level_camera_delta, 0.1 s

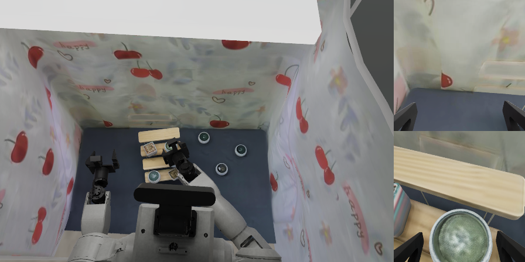R -111 1297 504, -40 53 75, 88 1 47, 75. L -410 1238 454, -7 20 98, 100 -1 8, 89. Camera 1486, 1 91 41, 100 -1 0

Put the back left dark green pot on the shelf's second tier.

R520478479499501500501 L500500500500500500501
